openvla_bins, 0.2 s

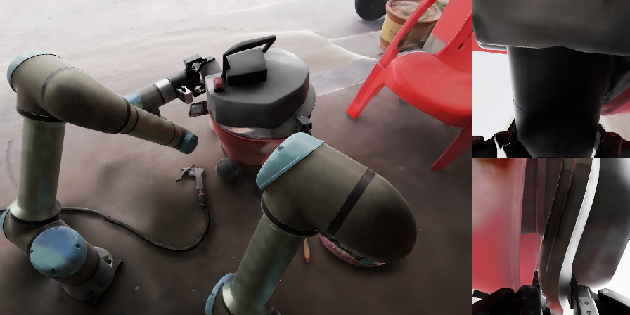R 190 -116 923, -12 -78 61, -10 -60 -79, 30. L -80 -312 1052, 80 -49 34, 7 64 77, 74. Camera 975, 0 -59 -81

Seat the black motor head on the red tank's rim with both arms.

127 129 127 128 130 127 1 128 128 128 128 128 128 96
